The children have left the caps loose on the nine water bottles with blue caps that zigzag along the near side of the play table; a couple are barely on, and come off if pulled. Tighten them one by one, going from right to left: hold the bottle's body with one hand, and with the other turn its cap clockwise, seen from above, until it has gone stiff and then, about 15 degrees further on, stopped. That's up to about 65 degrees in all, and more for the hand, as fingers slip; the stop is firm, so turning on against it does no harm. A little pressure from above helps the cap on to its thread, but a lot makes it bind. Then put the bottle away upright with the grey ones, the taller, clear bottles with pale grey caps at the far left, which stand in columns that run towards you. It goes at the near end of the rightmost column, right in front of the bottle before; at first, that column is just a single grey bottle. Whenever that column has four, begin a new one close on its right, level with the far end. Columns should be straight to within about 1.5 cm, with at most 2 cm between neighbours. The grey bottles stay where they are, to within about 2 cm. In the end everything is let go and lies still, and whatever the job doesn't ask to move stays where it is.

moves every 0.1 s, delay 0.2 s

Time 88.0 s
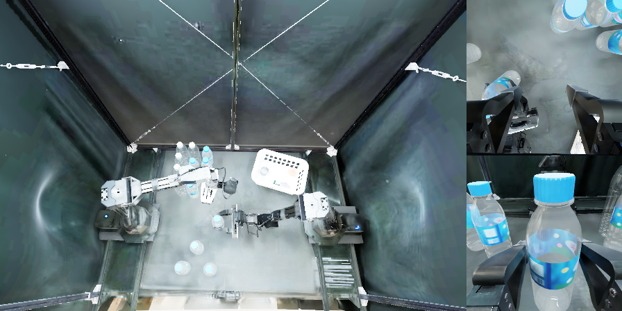C564 R485788306400503499499501600049 L484765331499600499512501599057

R493495518501503502490 L505500474501495499500
R494495516500503502490 L505501477500495499500
R496495511 L503501485
R496495511 L502503489500498500500
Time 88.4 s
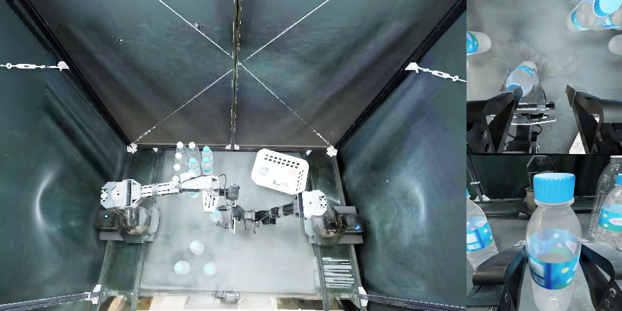C564 R483788311400503502502500600049 L485766322499600499503501600057

R495494511501502502490 L502506489501498500500
R496495511 L502505492
R496495512500503502490 L502506492
R496494513500503502490 L502507494500499500500
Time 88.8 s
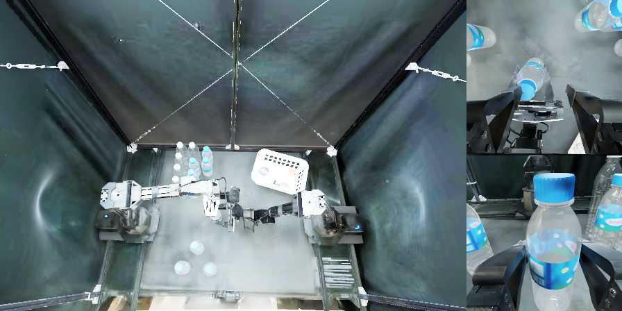C564 R483788312400503503503500600049 L486767319500600500500500600057

R496494511 L501506496
R497495509 L501507495
R498494507 L501508495
R498494506 L501510495
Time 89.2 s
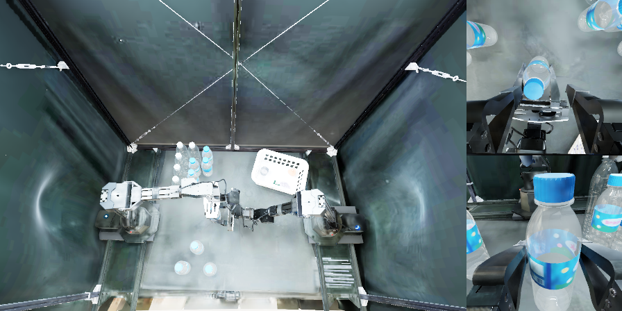C564 R482788314400503504504501600049 L486768318500600500498500600057

R498494506 L501510496
R498494506 L501507497
R499495505 L501505497
R499496504 L501503497
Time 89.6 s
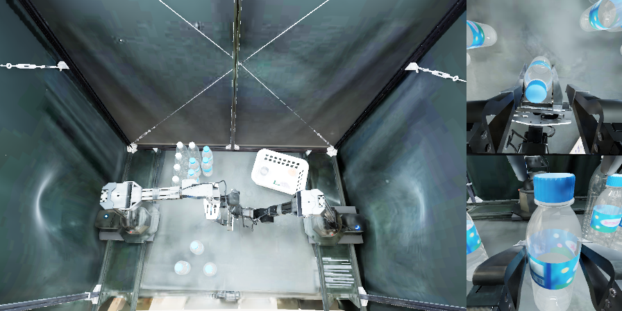C564 R482787315400502505505501600049 L486770318500600500498500600057

R500497501 L501504497
R500498500 L501503497
L501503497
L500503498
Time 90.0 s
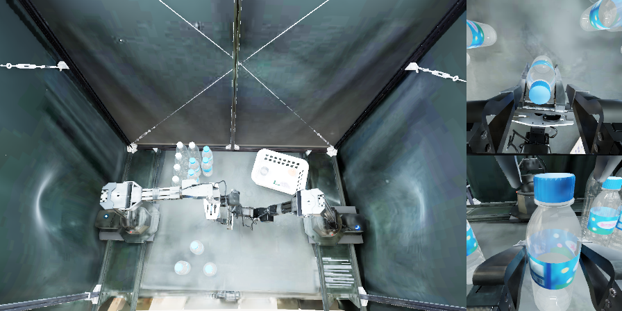C564 R481787315400501505505501600049 L486770317500600500498500600057

L500501499
hold
hold
hold
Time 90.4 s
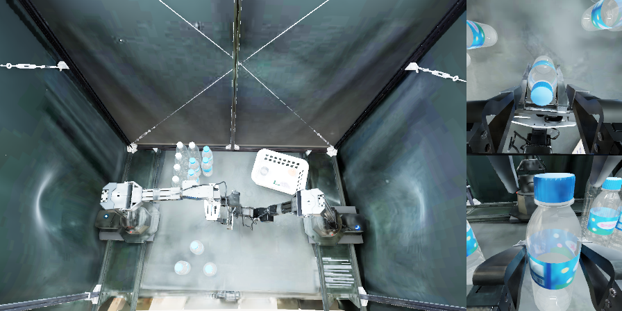C564 R481787315400501505505501600049 L486771317500600500499500600057

hold
L502500499500500500490
L503500498500500500490
L503499498500500500463
L503497499501500499468
L503496500501500499481
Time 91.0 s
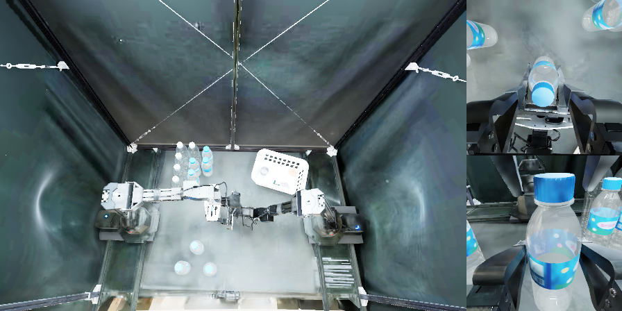C564 R481787315400501505505501600049 L486772316499600500499500600035

L503496500500500499488
L503496501500500499489
L504497501500500498488
L503498501500519499490
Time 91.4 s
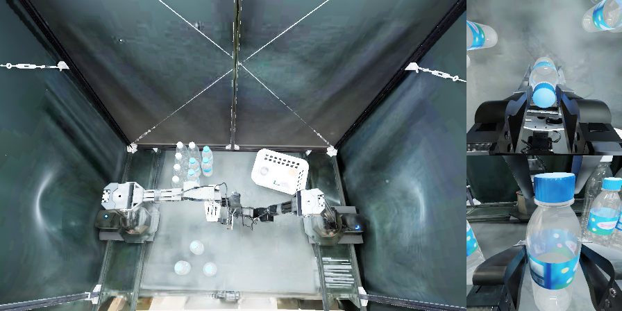C564 R481787315400501505505501600049 L486772316498600500499500600028

L503498501500538499490
L504498501500548499490
L503498501500550499490
L503498500499551499490
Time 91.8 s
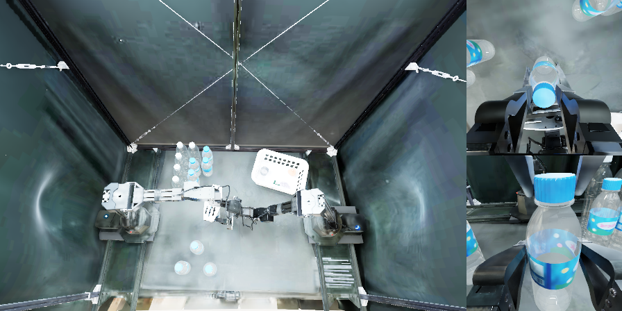C564 R481787316400501505505500600049 L487772316498600500536500593028

L503498499499551499490
L503498500499551498490
L502498499499552498490
L500498499500533499490
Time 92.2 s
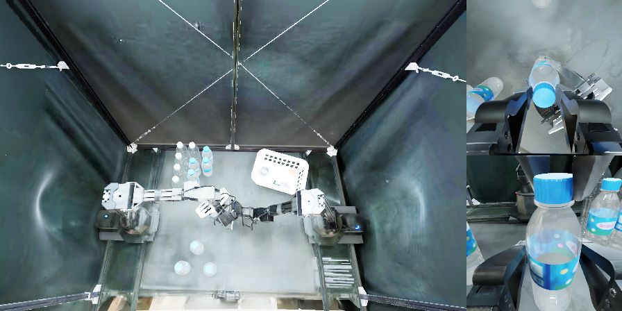C564 R481787316400501506506500600048 L488772317499600500585501553028

R500501500500500499483 L498498499500514500490
R500500499501499500518 L496498499499505500490
R500500499501499500518 L496498499499503500490
R501501499500500499514 L497497499
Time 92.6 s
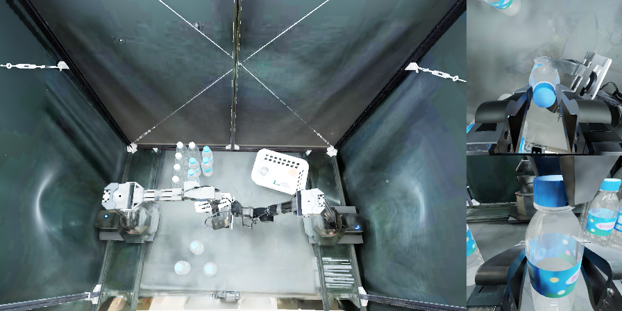C564 R481786316400501506506500600049 L490772317500600501596500527028

R501502501 L497498499
L497498499
L498497499
L499497500
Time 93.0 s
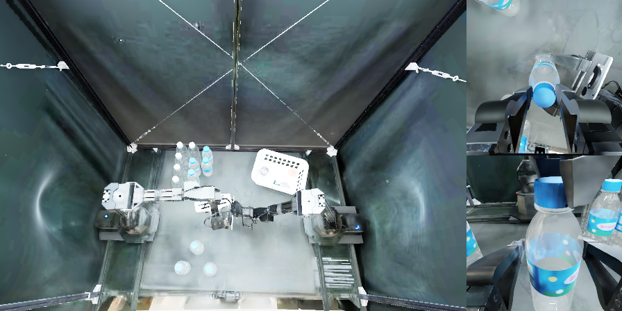C564 R481786316400501505505500600062 L489772316499600500596501526028

hold
hold
hold
hold
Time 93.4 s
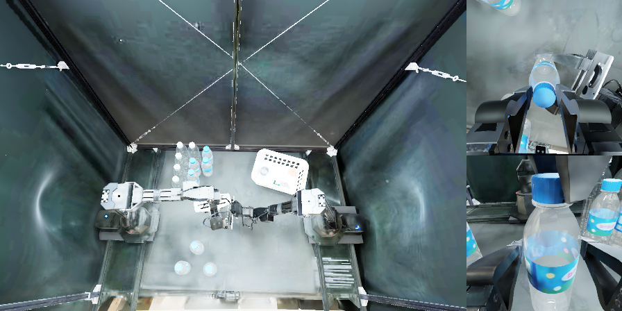C564 R481786316400501506506500600062 L489771316500600500597500526028

R505501499 L496500499
R509501498500502500500 L492500498500498500490
R516501496500503500500 L487500498500496500490
R521503491500503500500 L484500498500494500490
R524504484 L483501501500492500490
R525505480 L484501505500491500490
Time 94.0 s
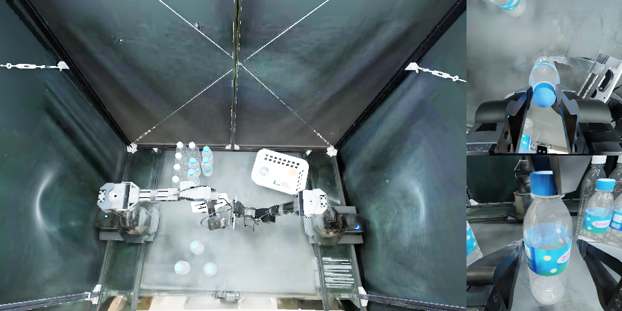C564 R486786315400501509509500600063 L484771316500600500596501529028

R521505472500497500500 L488502514500490500490
R519506466500495499500 L491501523500488500490
R515506462500493499500 L494501534501487500490
R512506459500492499500 L496502538501487500490
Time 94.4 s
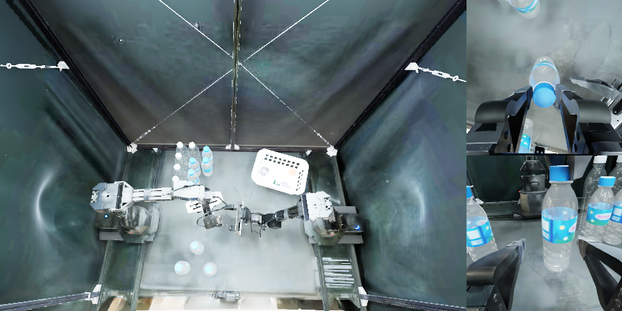C564 R493787308400500508508500600063 L480771319500600500592500539028

R509507458500490499500 L498502541501487500490
R507508457501489499500 L500502543500486500490
R505508457500488499500 L502502544500487500490
R504509457500488499500 L503502545500487500490
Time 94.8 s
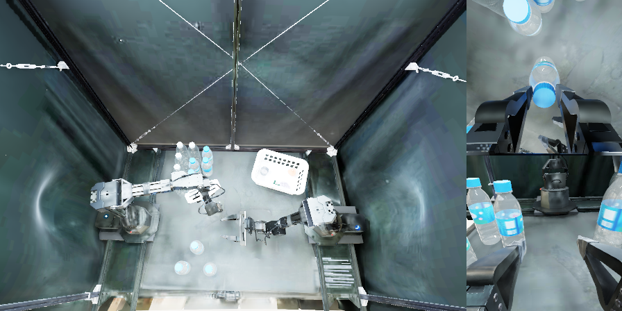C564 R496787293400500497497500600063 L477771332500600500585500552028

R502511457500488498500 L503502543500487500490
R500512456500488498500 L502503542500488500490
R498511457500488498500 L500502539501489500490
R498511460500489499500 L498502536500489500490
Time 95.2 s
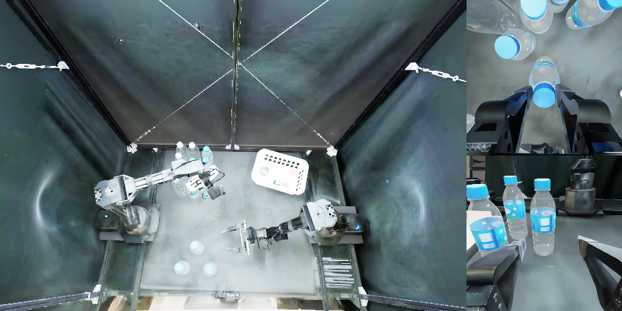C564 R497787279401500483483499599063 L477771346500600500577500564028

R499510474499493499500 L499502525500493500490
R499509477499494498500 L499502522500494500490
R498509479500495498500 L499503521500494500490
R498508483500496499500 L500502517500495500490
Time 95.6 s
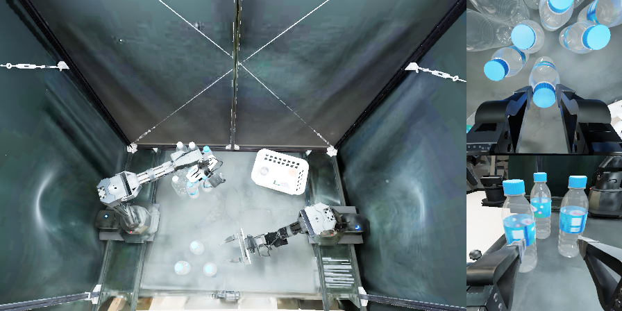C564 R497788269404500473473500596063 L475771355500600500570500571028

R499509484500496499500 L499505516500495500490
R499509485500496499500 L500507513500496500490
R499508488500497499500 L501507511500497500490
R500508489500497498500 L501509509
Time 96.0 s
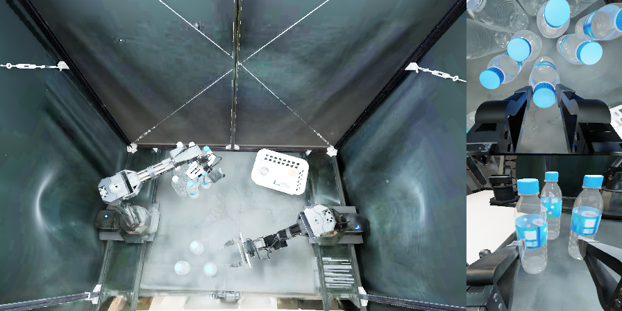C564 R496789264405500469469499595063 L473771360501600500567499574028

R499508489499497498500 L501512507500498500490
R499508491499498498500 L500511505
R500508490500498499500 L500512505
R500508489500497499500 L499513504
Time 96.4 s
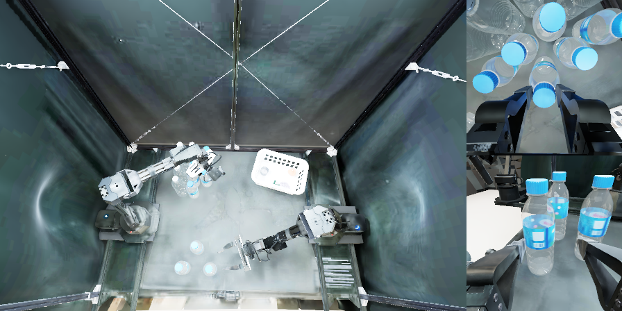C564 R496789262406500467467499594063 L474773361502600501566498575028

R499509489500497498500 L499515504
R499507489500497499500 L499515504
R499508491 L500512503
R500508494 L500509503
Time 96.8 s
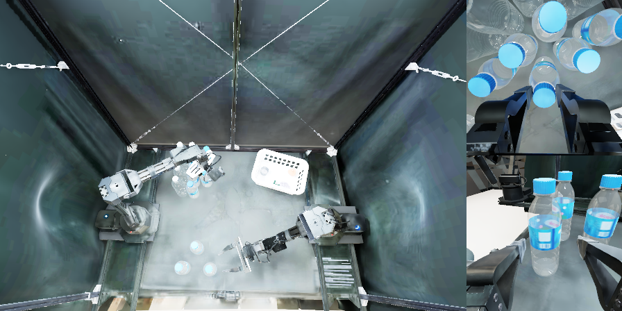C564 R496789259406500465465499594063 L473775362502600501566498575028

R500507496 L499508503
R500507496 L499507503
R500507496 L500507503
R500507496 L500506503
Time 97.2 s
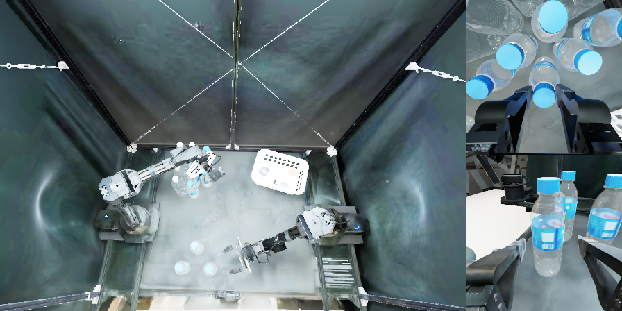C564 R496789259407500464464499593063 L474776362502600501566498575028

R501505497 L500503502
R500503499
hold
hold
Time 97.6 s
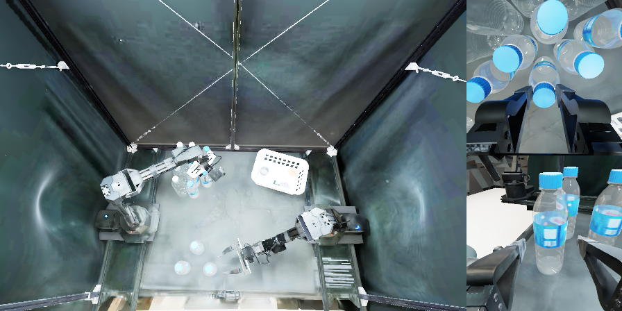C564 R496791258407501464464499593063 L473777362501600500565499576028

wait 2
R493500498 L500501500500499500520
R486500496 L500501500500499500520
R476501493 L500501500500499501514
R469501491
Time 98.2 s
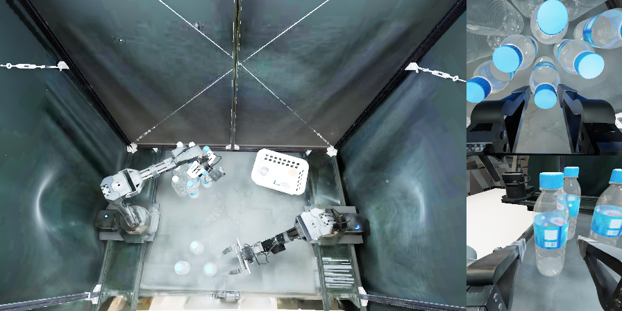C564 R494791257407500464464500593063 L473777362501600500565499576046

R469500491 L500493500
R473500492 L501487500
R479500494 L502481498
R484499496 L502477497500499499500
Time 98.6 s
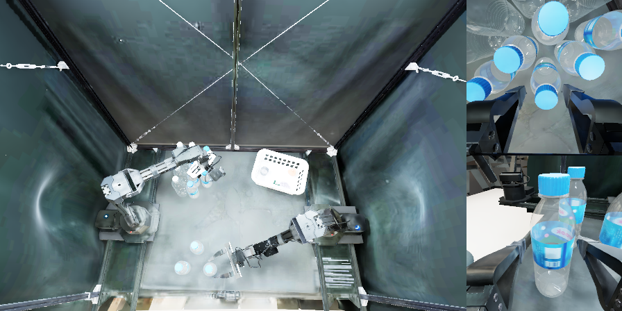C564 R484792253407501463463500593063 L473776362500600500565500576047

R490499498 L503476493500498499500
R494498499 L504475491501497498500
R497499500 L505476486501496498500
R499498501 L506478483501496498500
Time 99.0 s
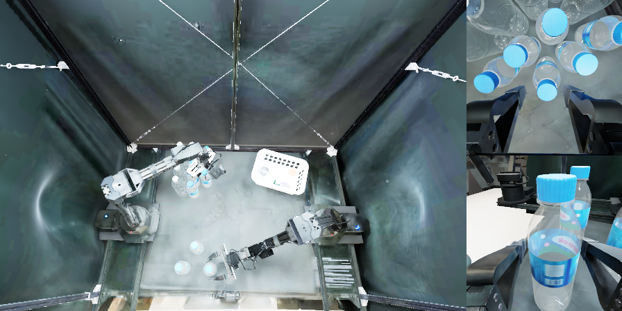C564 R480792252407501463463500593063 L473771362499600499562501579047

R499498501500501500466 L507483479501495498511
R500498501500501500466 L507487478501494498511
R500497500500500500478 L507490476501493498506
R501498500500500500480 L506493476500493499500
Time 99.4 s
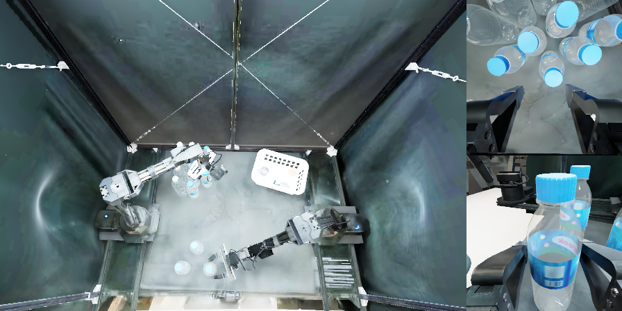C564 R480792252407501464464500593049 L475766356499600500555501583057

R501491500500500500480 L505495476500493499500
R501486500500500500480 L504497476500493500500
R502483504 L504497475500494499500
R503481508499502501490 L503498475500494500500
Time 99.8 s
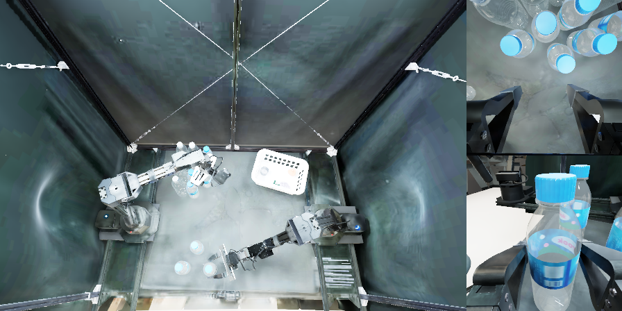C564 R480792252407503464464500593049 L477765349500600500546500589058

R505480519499504502490 L503497475500494499500
R507481525499505503490 L503498475500493500500
R507483536499507503490 L503498475500493500500
R506484542499509504490 L503498475500493500500
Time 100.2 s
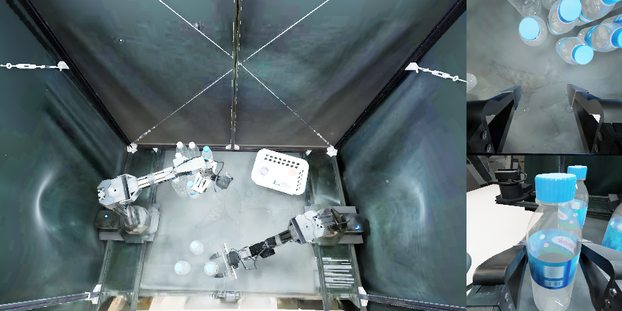C564 R482791254406504466466500594049 L479765342500600500537500593058

R506485546500510504490 L503498475500493499500
R505486547500510503490 L503498475500494499500
R503486547500509503490 L503498476500494500500
R501486547500509503490 L503498476500493500500
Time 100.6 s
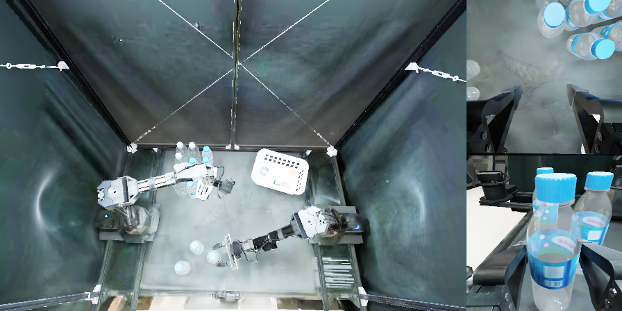C564 R484790268403504475475500597049 L481765334500600500527500596058

R500487548500510503490 L503498476500493500500
R500488547500509503490 L503498476500493499500
R500489545500508503490 L504498476500494499500
R499489544500508503490 L504498476500494499500
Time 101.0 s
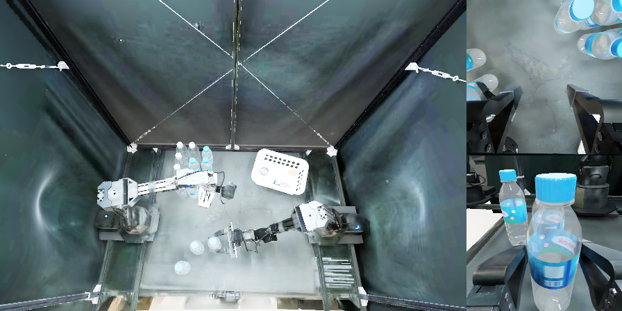C564 R483790283401504485485500599049 L482765327499600500517500599058

R499487537500506503490 L504498476500493500500
R500488531500505503490 L505498476500493500500
R500488525499504503490 L506498476500493499500
R500490521499503502490 L507498476500494499500
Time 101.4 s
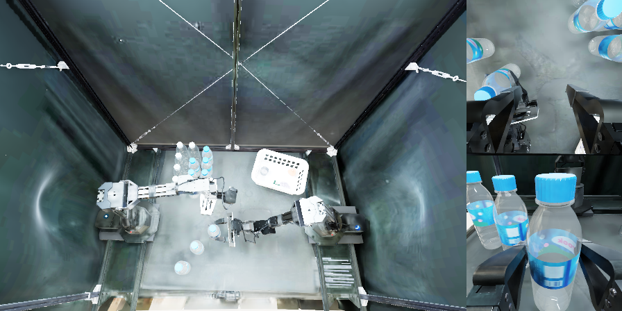C564 R482789296400504493493499600049 L483765319499600500506500600058

R500489517500503503490 L507500478501494499500
R500489514500502503490 L507502478501494500500
R500488510500502503490 L505501485500497499500
R500489510500502503490 L504502489500498499500
